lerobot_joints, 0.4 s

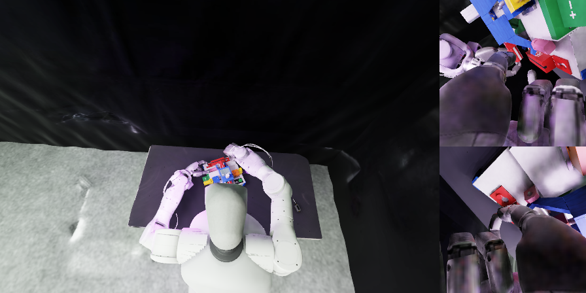R joints 94 -5 -36 43 -90 0 6, 613 -1 88, 13 3 -99, -87 -48 -13, 0, tips -32 -91 190, -30 -95 189, -18 -75 99, 1 -78 91, 19 -87 80. L joints 19 -30 74 89 -94 19 -13, 506 132 104, 18 -86 -47, 89 34 -29, 32, tips -45 75 198, -42 115 198, -17 75 101, 3 76 93, 21 82 84. Camera -86 36 1324, 53 2 -85, 8 -100 2
{"right_j1.pos": 93.6, "right_j2.pos": -4.7, "right_j3.pos": -35.7, "right_j4.pos": 43.3, "right_j5.pos": -89.8, "right_j6.pos": -0.1, "right_j7.pos": 6.3, "right_grip.pos": 0, "right_thumb_x.pos": -32.4, "right_thumb_y.pos": -91.4, "right_thumb_z.pos": 190.4, "right_index_x.pos": -30.5, "right_index_y.pos": -95.0, "right_index_z.pos": 189.2, "right_middle_x.pos": -17.6, "right_middle_y.pos": -74.7, "right_middle_z.pos": 98.9, "right_ring_x.pos": 1.1, "right_ring_y.pos": -78.3, "right_ring_z.pos": 90.5, "right_little_x.pos": 19.3, "right_little_y.pos": -86.8, "right_little_z.pos": 80.1, "left_j1.pos": 18.8, "left_j2.pos": -29.8, "left_j3.pos": 73.8, "left_j4.pos": 89.1, "left_j5.pos": -93.9, "left_j6.pos": 18.9, "left_j7.pos": -13.0, "left_grip.pos": 33, "left_thumb_x.pos": -44.8, "left_thumb_y.pos": 75.5, "left_thumb_z.pos": 197.5, "left_index_x.pos": -42.5, "left_index_y.pos": 115.3, "left_index_z.pos": 197.8, "left_middle_x.pos": -16.6, "left_middle_y.pos": 74.8, "left_middle_z.pos": 100.8, "left_ring_x.pos": 2.8, "left_ring_y.pos": 75.5, "left_ring_z.pos": 92.7, "left_little_x.pos": 20.6, "left_little_y.pos": 82.5, "left_little_z.pos": 84.1}

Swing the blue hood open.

{"right_j1.pos": 93.6, "right_j2.pos": -4.7, "right_j3.pos": -35.7, "right_j4.pos": 43.3, "right_j5.pos": -89.8, "right_j6.pos": -0.1, "right_j7.pos": 6.3, "right_grip.pos": 0, "right_thumb_x.pos": -32.4, "right_thumb_y.pos": -91.4, "right_thumb_z.pos": 190.5, "right_index_x.pos": -30.4, "right_index_y.pos": -94.9, "right_index_z.pos": 189.2, "right_middle_x.pos": -17.6, "right_middle_y.pos": -74.7, "right_middle_z.pos": 98.9, "right_ring_x.pos": 1.1, "right_ring_y.pos": -78.3, "right_ring_z.pos": 90.5, "right_little_x.pos": 19.3, "right_little_y.pos": -86.8, "right_little_z.pos": 80.1, "left_j1.pos": 17.0, "left_j2.pos": -30.0, "left_j3.pos": 74.2, "left_j4.pos": 94.5, "left_j5.pos": -94.3, "left_j6.pos": 17.6, "left_j7.pos": -16.0, "left_grip.pos": 37, "left_thumb_x.pos": -44.7, "left_thumb_y.pos": 75.7, "left_thumb_z.pos": 197.5, "left_index_x.pos": -42.4, "left_index_y.pos": 115.1, "left_index_z.pos": 197.7, "left_middle_x.pos": -16.6, "left_middle_y.pos": 74.8, "left_middle_z.pos": 100.8, "left_ring_x.pos": 2.8, "left_ring_y.pos": 75.5, "left_ring_z.pos": 92.7, "left_little_x.pos": 20.6, "left_little_y.pos": 82.5, "left_little_z.pos": 84.1}
